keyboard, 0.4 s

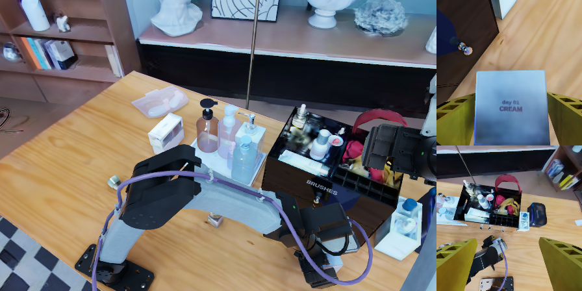R 304 314 272, 32 71 62, 92 -7 -39, 93. L 247 657 255, 52 86 5, 10 0 -99, 92. Camera 705, 0 72 69, 100 0 0

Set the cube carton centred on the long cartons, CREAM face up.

L> a1 f1 x5
